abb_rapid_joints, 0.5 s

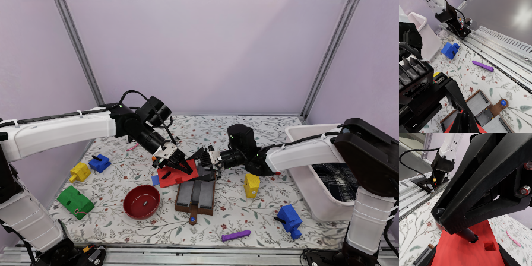R joints 49 107 59 30 -51 -44, 209 49 177, -19 96 -20, 83 27 49, 60. L joints -43 93 77 -47 51 84, 174 51 219, -32 -76 -56, -70 59 -40, 9. Camera -172 9 649, 77 2 -64, 2 -100 -1
T_ROB_R: MoveAbsJ [49.3,107.4,58.6,29.7,-50.6,-43.9], vmax, fine, tool0;
T_ROB_R: g_MoveTo 59.9;
T_ROB_L: MoveAbsJ [-42.9,92.8,76.9,-46.8,51.1,83.9], vmax, fine, tool0;
T_ROB_L: g_MoveTo 8.9;

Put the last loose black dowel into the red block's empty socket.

T_ROB_R: MoveAbsJ [49.7,107.0,58.8,29.4,-51.1,-44.0], vmax, fine, tool0;
T_ROB_R: g_MoveTo 19.6;
T_ROB_L: MoveAbsJ [-42.2,93.0,76.2,-46.7,49.7,85.1], vmax, fine, tool0;
T_ROB_L: g_MoveTo 0.0;
